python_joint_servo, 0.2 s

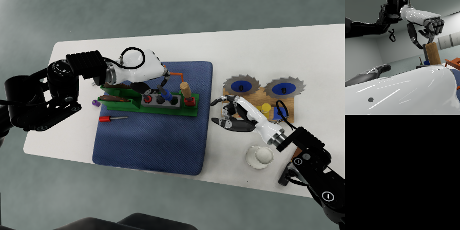R joints 26 -39 28 80 -37 16 26, 373 -115 207, -5 95 30, 95 13 -27, 40, tips -36 116 223, -29 171 204, -40 120 159, -60 125 150, -80 130 142. L joints -76 28 -18 -86 93 -38 7, 428 37 222, -22 -32 -92, 76 -65 5, 11, tips 36 131 220, 33 159 207, 41 123 159, 61 128 151, 82 135 145. Camera 228 -136 745, 22 23 -95, 14 -97 -20
right.servo_j([0.454, -0.688, 0.483, 1.395, -0.642, 0.271, 0.459])
right.gripper.move(0.040)
right.move_thumb(-0.036, 0.116, 0.223)
right.move_index(-0.029, 0.171, 0.204)
right.move_middle(-0.040, 0.120, 0.159)
right.move_ring(-0.060, 0.125, 0.150)
right.move_little(-0.080, 0.130, 0.142)
left.servo_j([-1.326, 0.491, -0.319, -1.506, 1.623, -0.659, 0.117])
left.gripper.move(0.011)
left.move_thumb(0.036, 0.131, 0.220)
left.move_index(0.033, 0.159, 0.207)
left.move_middle(0.041, 0.123, 0.159)
left.move_ring(0.061, 0.128, 0.151)
left.move_little(0.082, 0.135, 0.145)

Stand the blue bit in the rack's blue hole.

right.servo_j([0.462, -0.668, 0.473, 1.332, -0.593, 0.361, 0.446])
right.gripper.move(0.045)
right.move_thumb(-0.036, 0.117, 0.223)
right.move_index(-0.030, 0.171, 0.204)
left.servo_j([-1.331, 0.529, -0.344, -1.512, 1.597, -0.657, 0.079])
left.gripper.move(0.000)
